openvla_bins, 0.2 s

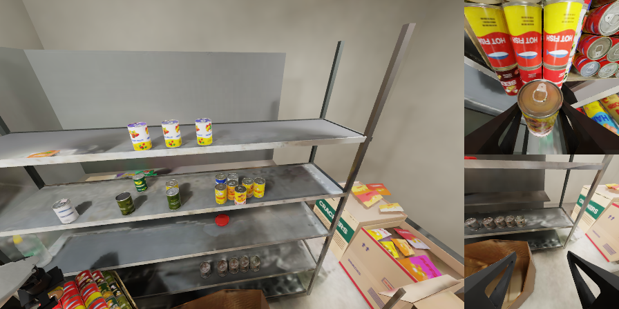R 327 761 715, 2 -9 100, 100 -1 -2, 89. L -714 547 639, -18 80 57, -60 37 -71, 57. Base. Camera 582, 0 -89 -46

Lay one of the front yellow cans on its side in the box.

128 128 128 128 128 128 253 127 131 129 128 128 128 47 128 128 128
